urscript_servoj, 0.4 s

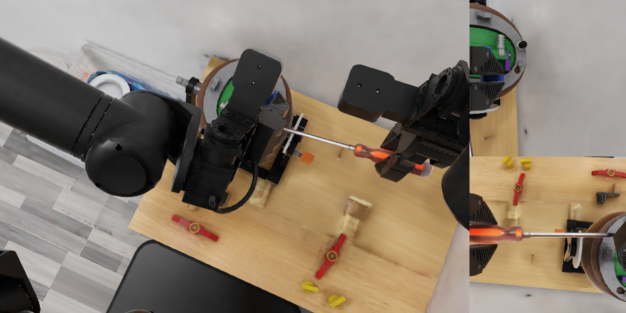R joints -161 -13 159 -106 -83 21 59, 437 -159 272, -2 0 -100, 100 8 -2, 25. L joints 48 144 61 -136 158 -12 72, 455 44 255, 64 0 -77, -3 -100 -2, 9. Camera 211 -4 884, 21 9 -97, 42 -91 0
servoj([-2.8178, -0.2336, 2.7719, -1.8523, -1.4559, 0.3609, 1.0303]) # right
rq_move(195) # right
servoj([0.8453, 2.5099, 1.0719, -2.3719, 2.7565, -0.2143, 1.2542]) # left
rq_move(235) # left

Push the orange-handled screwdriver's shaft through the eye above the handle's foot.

servoj([-2.6823, -0.2267, 2.7231, -1.7005, -1.4955, 0.4821, 1.1075]) # right
rq_move(255) # right
rq_move(255) # left
